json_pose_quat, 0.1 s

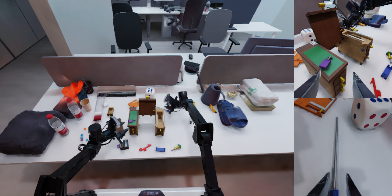R 624 -151 64, 46 61 -65, 87 -45 19, 23. L 359 149 183, 60 -77 -21, -79 -61 -1, 50. Camera -57 29 865, 69 -2 -72, -2 -100 1
{"right": {"position": [0.624, -0.151, 0.064], "rotation": [0.140, -0.756, -0.503, -0.395], "gripper": 0.023}, "left": {"position": [0.359, 0.149, 0.183], "rotation": [0.271, 0.698, -0.345, 0.566], "gripper": 0.050}}

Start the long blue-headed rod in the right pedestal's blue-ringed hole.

{"right": {"position": [0.622, -0.150, 0.058], "rotation": [0.145, -0.756, -0.505, -0.390], "gripper": 0.024}, "left": {"position": [0.359, 0.150, 0.183], "rotation": [0.271, 0.697, -0.346, 0.566]}}
